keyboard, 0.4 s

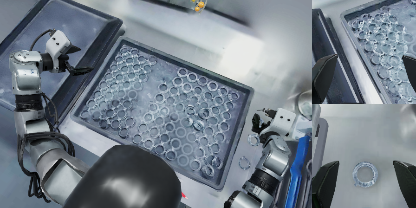R 376 653 170, 30 64 70, 91 3 -42, 63. L -230 544 340, 65 60 46, 58 -2 -81, 82. Camera 710, 0 94 33, 100 0 0

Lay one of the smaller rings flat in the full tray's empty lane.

R> f37 s1 x1
